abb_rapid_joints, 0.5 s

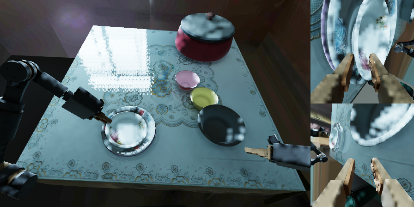R joints 130 -90 99 140 56 -117 -137, 371 -314 102, 39 72 -58, 7 -65 -76, 20. L joints -142 -89 115 -103 -64 107 -35, 508 159 66, -24 -68 -69, -24 -64 73, 18. Base. Head -2 54. Camera 234 -3 557, 58 -3 -81, -3 -100 2
T_ROB_R: MoveAbsJ [130.4,-90.4,98.6,140.2,55.7,-117.3,-136.7], vmax, fine, tool0;
T_ROB_R: g_MoveTo 19.6;
T_ROB_L: MoveAbsJ [-141.7,-88.5,115.0,-103.1,-64.5,107.4,-35.2], vmax, fine, tool0;
T_ROB_L: g_MoveTo 17.6;
Set_base [0.0,0.0,0.0];
Set_head [-2.0,54.4];

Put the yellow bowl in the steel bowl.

T_ROB_R: g_MoveTo 19.3;
T_ROB_L: MoveAbsJ [-144.4,-90.8,118.1,-108.3,-58.7,106.7,-45.0], vmax, fine, tool0;
T_ROB_L: g_MoveTo 16.6;
Set_base [0.0,0.0,0.1];
Set_head [-2.0,54.3];
